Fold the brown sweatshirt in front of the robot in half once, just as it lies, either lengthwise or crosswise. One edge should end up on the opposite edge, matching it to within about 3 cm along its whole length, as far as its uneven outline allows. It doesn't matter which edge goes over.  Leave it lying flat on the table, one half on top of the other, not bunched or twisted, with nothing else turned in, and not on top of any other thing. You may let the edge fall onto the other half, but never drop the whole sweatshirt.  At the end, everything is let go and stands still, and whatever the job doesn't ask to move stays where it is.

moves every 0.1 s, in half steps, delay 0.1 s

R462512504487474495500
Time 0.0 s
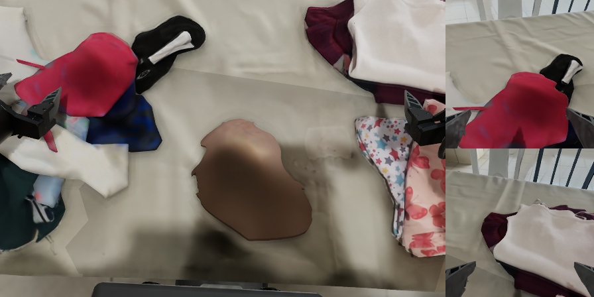C576 R578663313486556581598499518082e609598192 L428668318526561575595497469083e383601202

R424522507475450492500
R411522513475440488500
R409522515475440488500
R409524515473438489466
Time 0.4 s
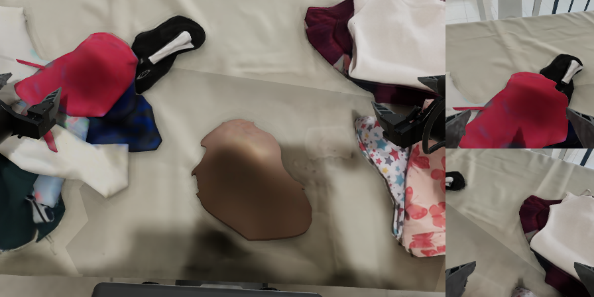C576 R564668313464570562587500550082e614594206 L428668318526561575595497469083e383601202

R407522515473438489466
R409524515475438488480
R407524515475438488500
R407526515473438487500
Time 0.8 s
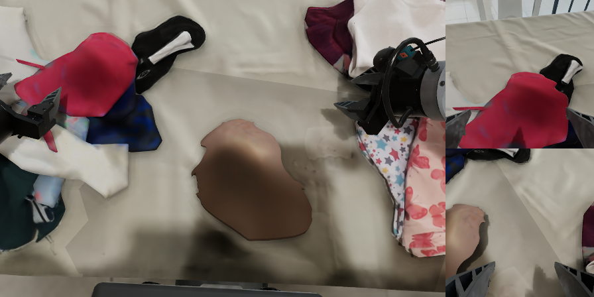C576 R545673314449582527558510581049e614586237 L428668318526561575595497469083e383601202

R405526511473438487500
R405528511473436489500
R407530511473436489500
R407532513475438486500
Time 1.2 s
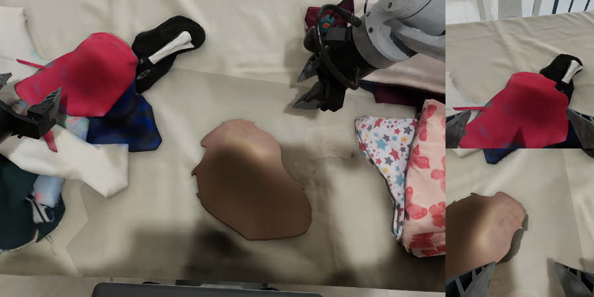C576 R528677316452587486519526595049e596582270 L428668318526561575595497469083e383601202

R403530512475438488500
R400530510473438489500
R400534510473438489500
R432526505485464493500
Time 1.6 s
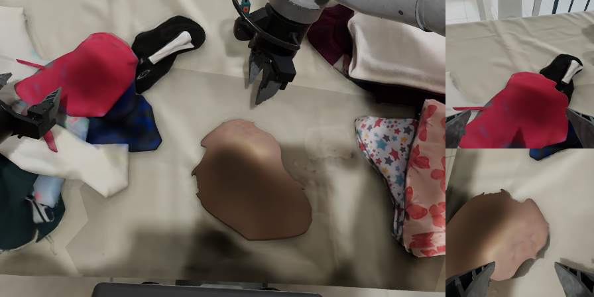C576 R511682318473583451481545587049e565589291 L428668318526561575595497469083e383601202

R464516500498488496500e440526504
R494504499
hold
hold
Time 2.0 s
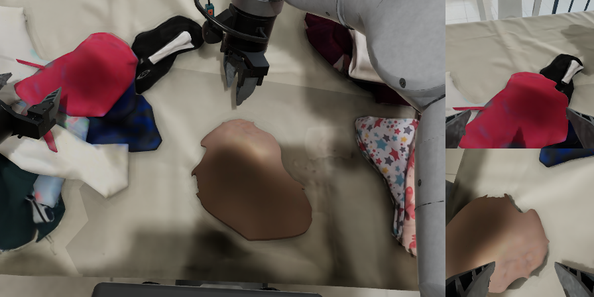C576 R505684318480582446473549583049e549596294 L428668318526561575595497469083e383601202

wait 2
R491522491
R482542484
R479552474498500500500
R482548478
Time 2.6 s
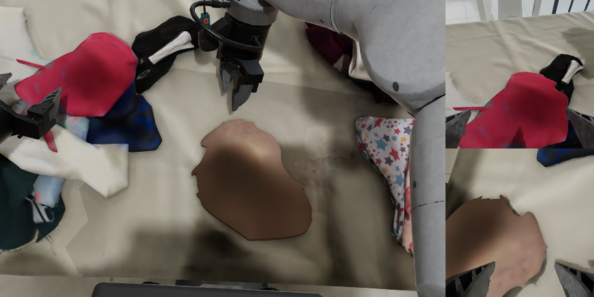C576 R502689316480582446473548583049e548598293 L428668318526561575595497469083e383601202

R490530485
R491524489498500500500
R491524491
R491526487
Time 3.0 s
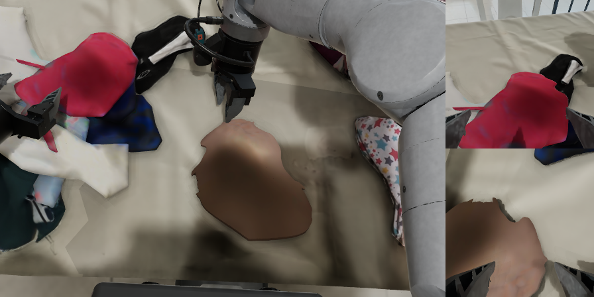C576 R500696314480581445473549583049e546602293 L428668318526561575595497469083e383601202

R493520491e488502499
R495516492e488498501
R498512498
R496510498
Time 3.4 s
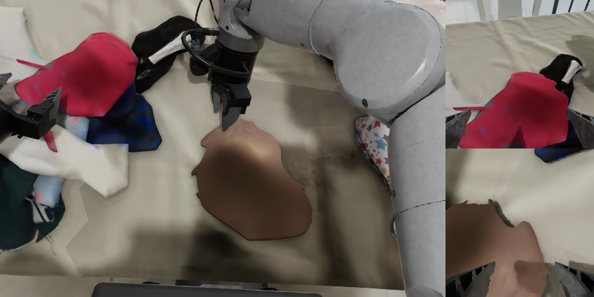C576 R499699312480581445473549583049e544604292 L428668318526561575595497469083e383601202

R494510497
R495510494
R495510494
R498508496500500500460
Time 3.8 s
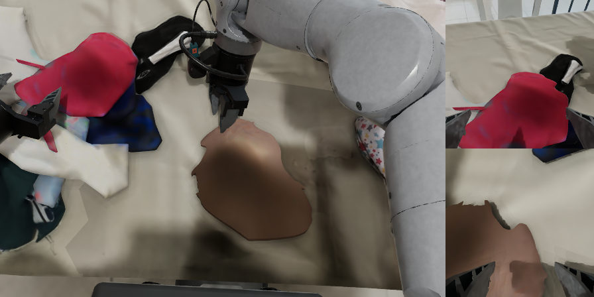C576 R498701311480581445473549583049e543605292 L428668318526561575595497469083e383601202

R498504498500500500460
R498502500500500500466
R500502500500500500485
hold
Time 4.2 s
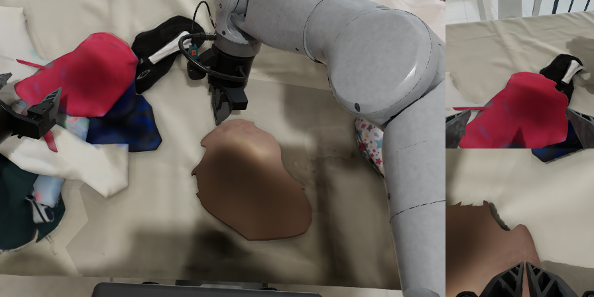C576 R498702311480581445473549583001e543605292 L428668318526561575595497469083e383601202

hold
hold
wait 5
R507478509500500500540
R516456519500500500540
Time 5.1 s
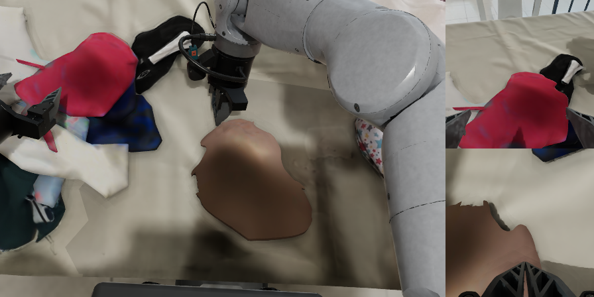C576 R498702311480581445473549583000e543605292 L428668318526561575595497469083e383601202

R521440528502502502537
R521436530502502502518
R523430532502502500506
R523428532
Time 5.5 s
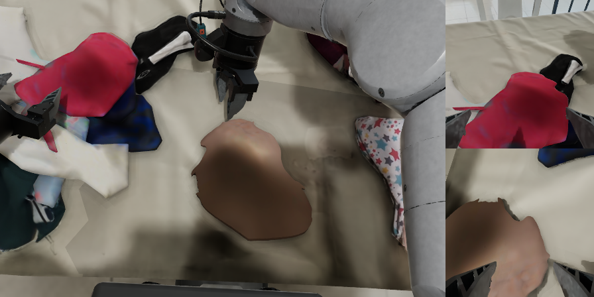C576 R502690315480581445473549583048e547598293 L428668318526561575595497469083e383601202

R514454521
R505484510
hold
hold
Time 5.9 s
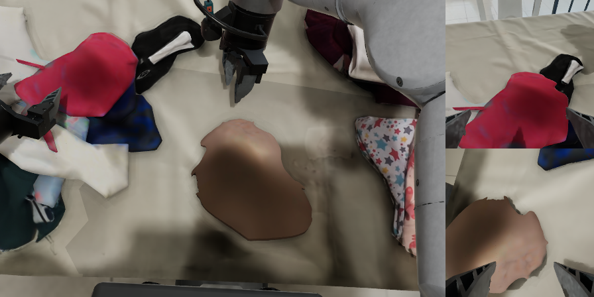C576 R504683319480582446474548584048e548594294 L428668318526561575595497469083e383601202

R493522491
R488546481
R484558475
R484554477
R488534485
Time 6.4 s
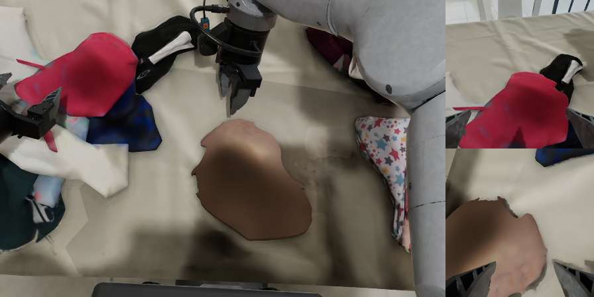C576 R502692316479582446474548584048e547598293 L428668318526561575595497469083e383601202

R491526487498500500500
R491526491
R489528489
R489522491
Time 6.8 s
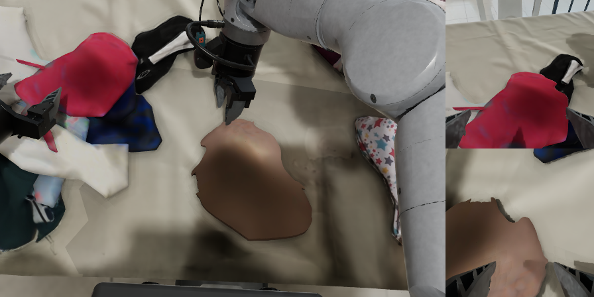C576 R500697313479581445474549583048e545602293 L428668318526561575595497469083e383601202

R493518493
R493514495e486500499
R495512494e486498499
R498510498
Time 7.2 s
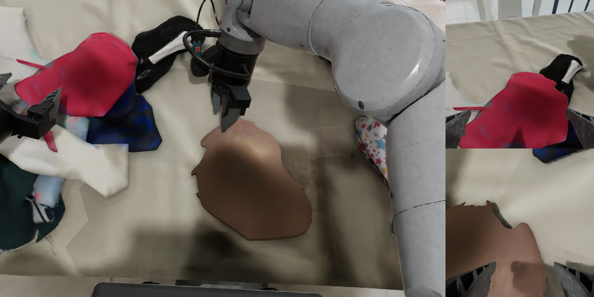C576 R499701311478581445474550583048e544604292 L428668318526561575595497469083e383601202

R494508499
R494510497
R496508496
R496504498500500500460
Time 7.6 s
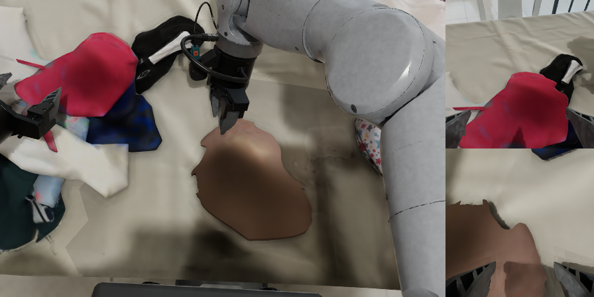C576 R498702311479581445474549583048e542604292 L428668318526561575595497469083e383601202

R498500500500500500460
R498500500500500500466
R498500502500500500485
R500500502500500500488
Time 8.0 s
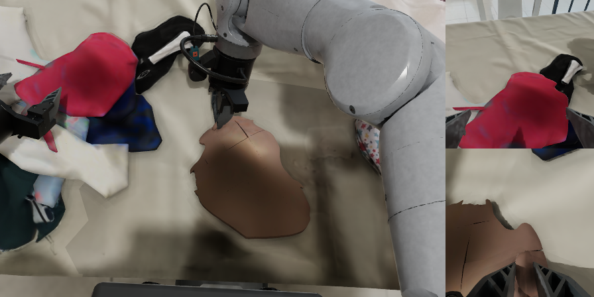C576 R498703310479581445474550583013e542605292 L428668318526561575595497469083e383601202

R500500500500500500488
R500500500500500500489
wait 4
R500480500502500502490
R500458498504500502490
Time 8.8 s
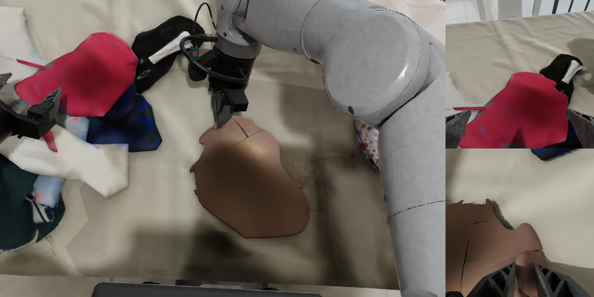C576 R498702310479581445474549583013e543603292 L428668318526561575595497469083e383601202

R504436500506500503490
R506428499506500503490
R513422489509500505490
R516420480511500509490
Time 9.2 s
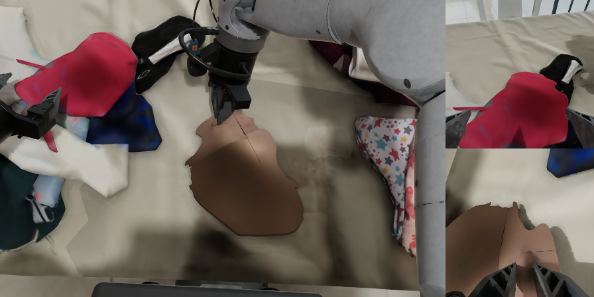C576 R498691309478583449472545585011e551591293 L428668318526561575595497469083e383601202

R527418467513502511490
R532420459515502511491
R537426446517502514491
R541432442524502516491
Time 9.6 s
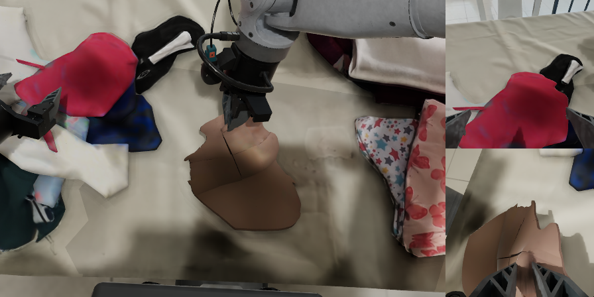C576 R503677301472586457470534589011e567574288 L428668318526561575595497469083e383601202

R546448431526502518491
R547460425526502522491
R545482423526502524491
R543498425528502523491
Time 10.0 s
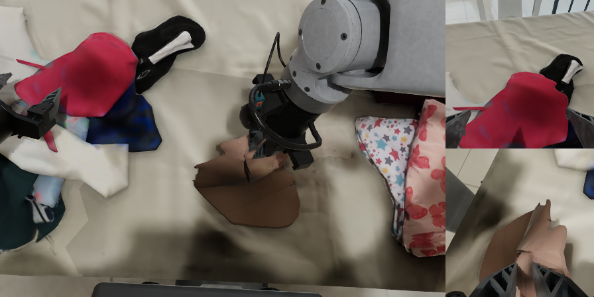C576 R512669287461588475466512593011e589564273 L428668318526561575595497469083e383601202

R537516430528502523491
R532524435526502524491
R526534441526504524491
R521540448528504523491
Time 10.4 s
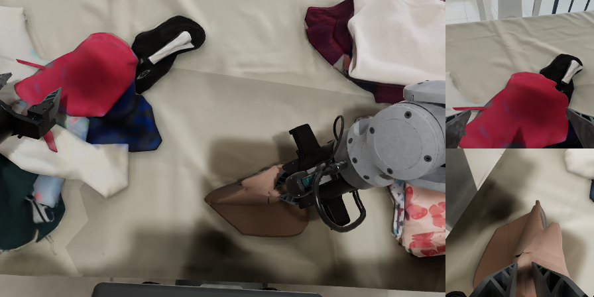C576 R520674274448585494465485592010e607569252 L428668318526561575595497469083e383601202

R517544452526504522491
R516544460524506520491
R513540471520506518491
R514538477517504514491
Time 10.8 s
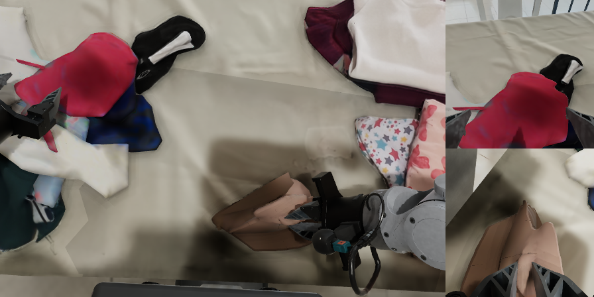C576 R524683265436576511469462587010e615579234 L428668318526561575595497469083e383601202

R511524487509502505491
R505512491
hold
hold
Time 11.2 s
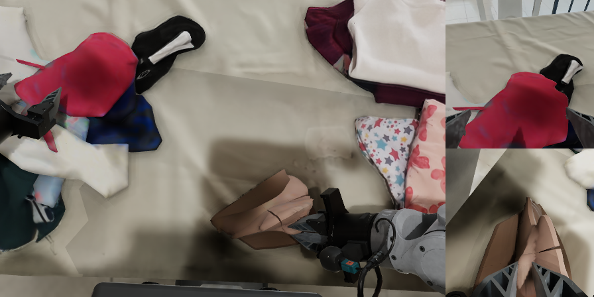C576 R526687263433573516472456585010e616582231 L428668318526561575595497469083e383601202

R504500496500500500515
R507500491500500500515
R522488482500498500511
R535474472
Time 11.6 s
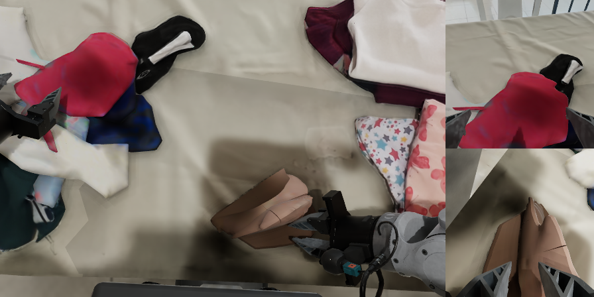C576 R527687261433572516473455585023e615579233 L428668318526561575595497469083e383601202

R548468481489496493540
R550466497477496488540
R545462528475494486540
R539460546473494487527
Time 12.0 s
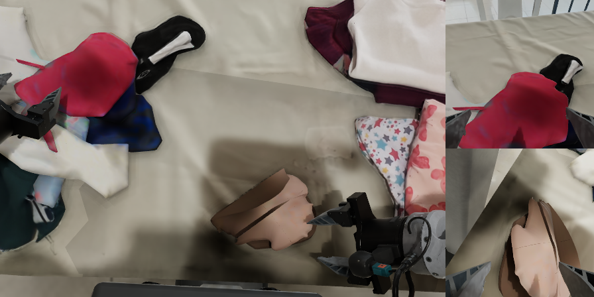C576 R535680258435575506472468590062e608562242 L428668318526561575595497469083e383601202

R537462567473494487514
R533462573473492487500
R521480546487494491500
R510496517500496496500
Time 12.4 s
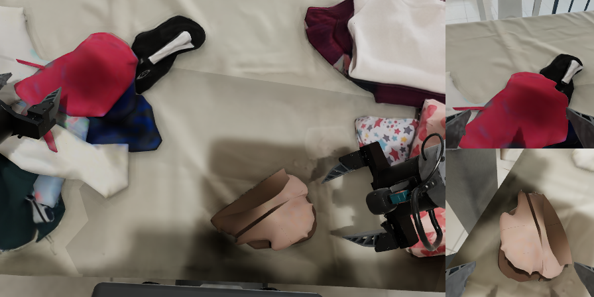C576 R541672270440579489467489594082e600552249 L428668318526561575595497469083e383601202

R502502500
R502502500
hold
hold
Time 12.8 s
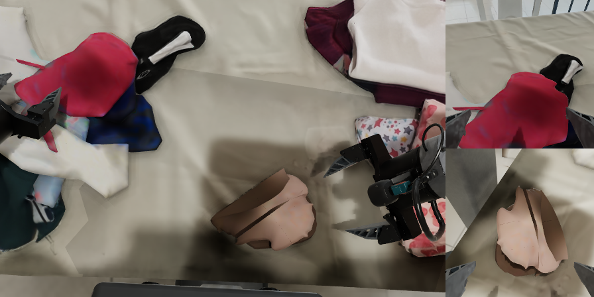C576 R541672271441580488466489594082e599551251 L428668318526561575595497469083e383601202

hold
hold
hold
hold
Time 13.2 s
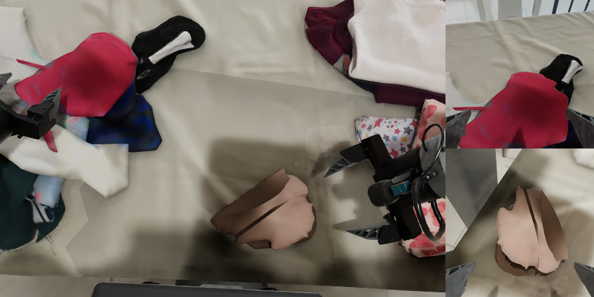C576 R541672271441580488466489593082e599551251 L428668318526561575595497469083e383601202

hold
hold
hold
hold
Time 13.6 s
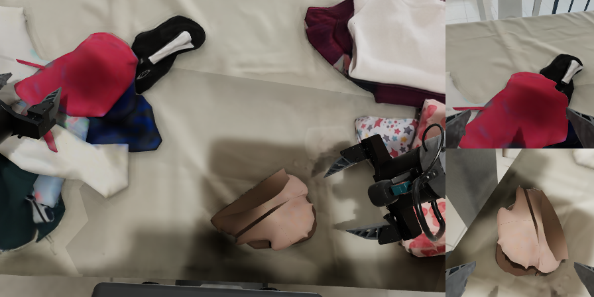C576 R541672271441580488466489593082e599551251 L428668318526561575595497469083e383601202

hold
hold
hold
hold
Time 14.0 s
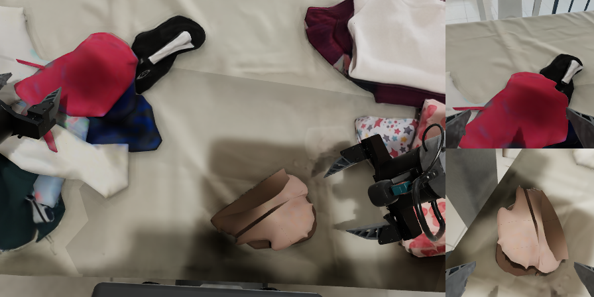C576 R541672271441580488466489593082e599551251 L428668318526561575595497469083e383601202

done
